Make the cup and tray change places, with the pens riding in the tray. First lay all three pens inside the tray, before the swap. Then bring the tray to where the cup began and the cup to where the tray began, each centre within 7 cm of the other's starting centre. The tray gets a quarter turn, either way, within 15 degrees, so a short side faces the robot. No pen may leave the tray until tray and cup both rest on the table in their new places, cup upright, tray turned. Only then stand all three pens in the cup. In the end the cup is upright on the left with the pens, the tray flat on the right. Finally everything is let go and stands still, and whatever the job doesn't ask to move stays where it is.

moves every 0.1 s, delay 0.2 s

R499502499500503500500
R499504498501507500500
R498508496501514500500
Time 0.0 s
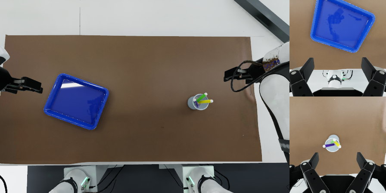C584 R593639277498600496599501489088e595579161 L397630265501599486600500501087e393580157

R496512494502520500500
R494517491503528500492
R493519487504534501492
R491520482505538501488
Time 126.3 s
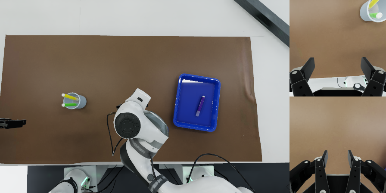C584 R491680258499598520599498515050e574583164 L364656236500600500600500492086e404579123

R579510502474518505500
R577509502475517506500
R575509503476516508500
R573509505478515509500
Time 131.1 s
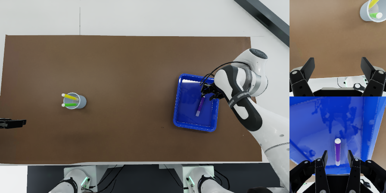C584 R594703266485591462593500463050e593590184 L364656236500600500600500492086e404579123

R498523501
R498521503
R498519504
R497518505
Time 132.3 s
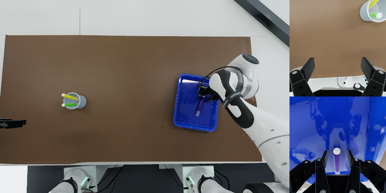C584 R593712265485591462593500463042e593592187 L364656236500600500600500492086e404579123

R500502502499500500480
R500502501499500500484
R500502501499500500484
R501502501500500500484
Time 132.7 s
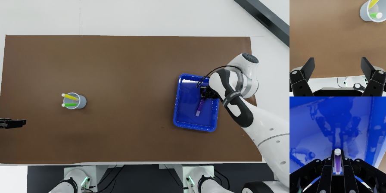C584 R593712266485591462593500463016e593592187 L364656236500600500600500492086e404579123

R501502501
R501502501
R501502500
R501502501
R501490501
R501479501
R497457500
R493437497
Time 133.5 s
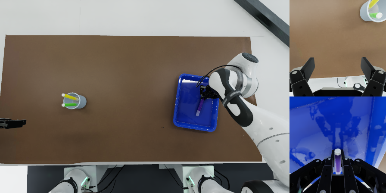C584 R593712266485591462593500463016e593592187 L364656236500600500600500492086e404579123

R476428495502499498490
R460426493504499497490
R438437490509496494490
R424449488512494492490
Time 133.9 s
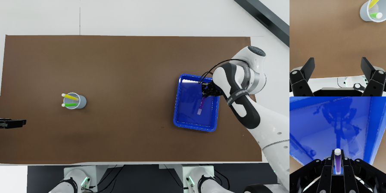C584 R589699269484591463593502464016e592590185 L364656236500600500600500492086e404579123

R418459486516492490490
R419467485519491489490
R422469485522489490490
R426469486524488491490
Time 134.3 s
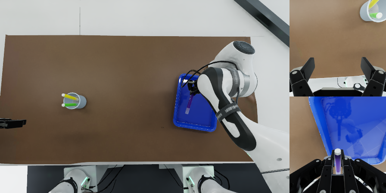C584 R564685270489596473596503472016e588585176 L364656236500600500600500492086e404579123

R428468487527488492490
R429467489529488493490
R428466489530487495490
R427466490531486497490
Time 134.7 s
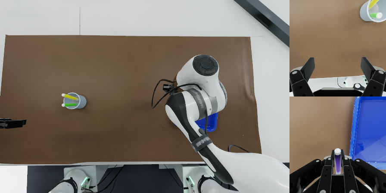C584 R535678270497600495599502486016e583582167 L364656236500600500600500492086e404579123

R427466491531486499490
R427466492531486500490
R427466493531486502490
R425465494531486503490
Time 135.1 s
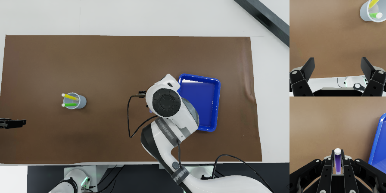C584 R508670269496597524600503503016e580580161 L364656236500600500600500492086e404579123

R423465495530486505490
R420467496528486507490
R417468498526487508490
R414468502524487509490
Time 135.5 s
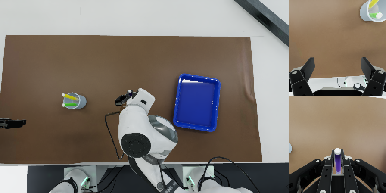C584 R482661268487585550598504520016e577581159 L364656236500600500600500492086e404579123

R410467504522488510490
R407466505520489510490
R407469506517491509490
R406471506514493508490
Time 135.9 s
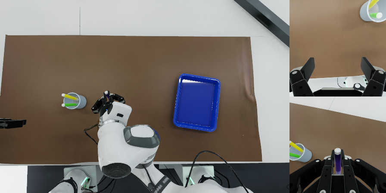C584 R457654267472570565594506535016e570584163 L364656236500600500600500492086e404579123

R411476507511495507490
R417481508509497505490
R428486509508500504490
R436488509507501503490
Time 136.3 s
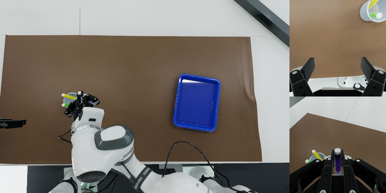C584 R430650266461561569589508544016e558592170 L364656236500600500600500492086e404579123

R448489509506501502490
R457488510506501502490
R467486510505501501490
R474485509505501501490
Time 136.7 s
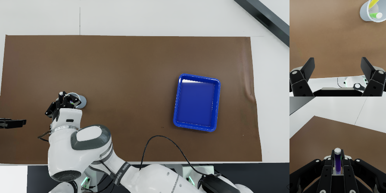C584 R412652266459559570589509545016e546604175 L364656236500600500600500492086e404579123

R484483507504501501490
R491483505504501501490
R497482505503501501490
R501482504503501500490
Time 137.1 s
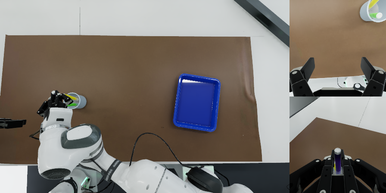C584 R404653267459558571589508545016e539612176 L364656236500600500600500492086e404579123

R502482503503501500490
R503483502
R502485501
R502490500
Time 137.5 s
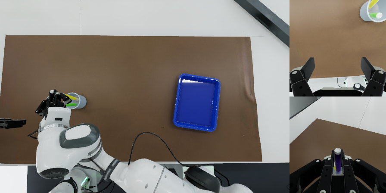C584 R403652268459557571589509545016e538614176 L364656236500600500600500492086e404579123

R503494500
R503497500
R503498500
R503499499
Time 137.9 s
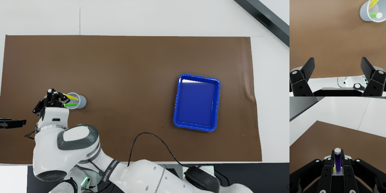C584 R403649268459556572589508545016e538614176 L364656236500600500600500492086e404579123

R503500499
R502501499
R502502499
R502502499
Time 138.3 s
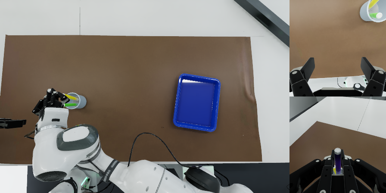C584 R403648268459555573589507545016e538613176 L364656236500600500600500492086e404579123

R502502499
R502501499
hold
hold
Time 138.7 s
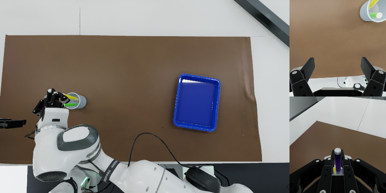C584 R404648268459555573589507545016e539613176 L364656236500600500600500492086e404579123

hold
hold
hold
hold
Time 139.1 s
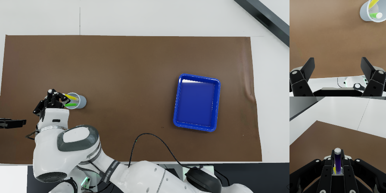C584 R404648268459556573589507545016e539612176 L364656236500600500600500492086e404579123

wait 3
R499509500
R499519500
R498529500
R498535501
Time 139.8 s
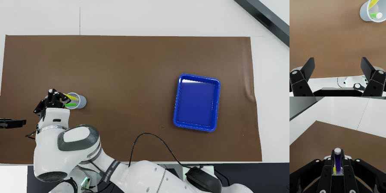C584 R404649268460556573589507544016e539612176 L364656236500600500600500492086e404579123

R497538502
R496539502
R495539502
R495538501
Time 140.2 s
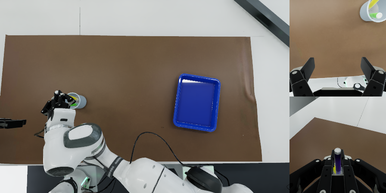C584 R406659268460556572590507544016e539613177 L364656236500600500600500492086e404579123

R495536501
R495535501
R495534502
R494534502
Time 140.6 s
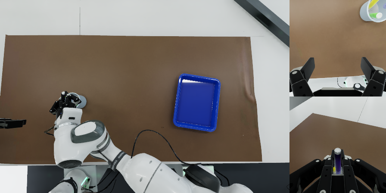C584 R406670268460556572590507544016e538615177 L364656236500600500600500492086e404579123

R494530502
R493527501
R493521501
R492518500
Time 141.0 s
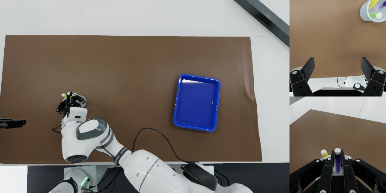C584 R407680269460557572590508544016e537618178 L364656236500600500600500492086e404579123

R492511500
R492506500
R492503500
R492501500
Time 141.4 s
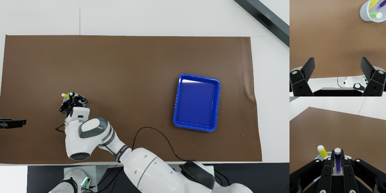C584 R408685269460557572590508544016e536619178 L364656236500600500600500492086e404579123

R492501500
R493501501
R494500502
R496499503
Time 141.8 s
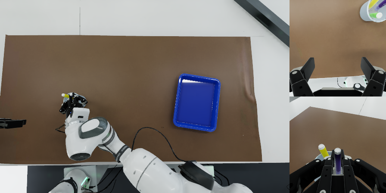C584 R407685269460556572589507544016e535620178 L364656236500600500600500492086e404579123

R497499503
R499499502
hold
hold
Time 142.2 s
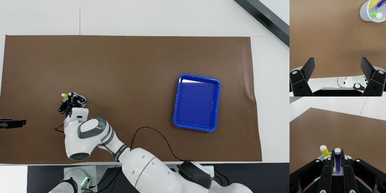C584 R405685269459555573589508545016e534621178 L364656236500600500600500492086e404579123

hold
hold
R501500499499500500534
R502500499499500500534
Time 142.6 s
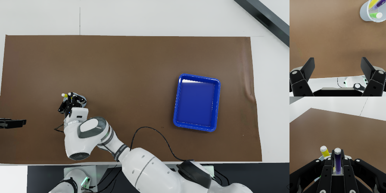C584 R405685269459555573589508545016e534622178 L364656236500600500600500492086e404579123

R501500499499500500534
R502500499499500500524
R502500499499500500512
hold
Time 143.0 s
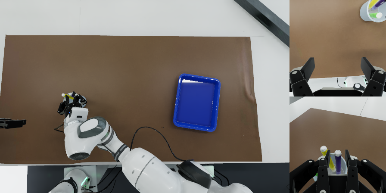C584 R405685269459555573589508545044e534622178 L364656236500600500600500492086e404579123

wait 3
R501500498
R501500498
R501500498
R503490497
R505479496
R509460492495500496500
R513445488491500493500
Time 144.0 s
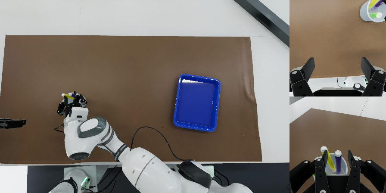C584 R405684269458555572589509545050e535621178 L364656236500600500600500492086e404579123

R518442473490500491509
R521444459491500492509
R523461443494500493521
R525475434496500494512
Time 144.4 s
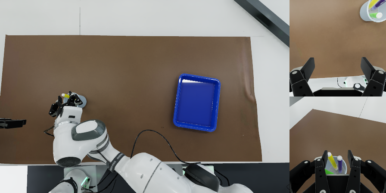C584 R406668266460561568589510544055e539614177 L364656236500600500600500492086e404579123

R526487435498500495520
R526492440498502496509
R524494452499503497514
R522493461500503498506
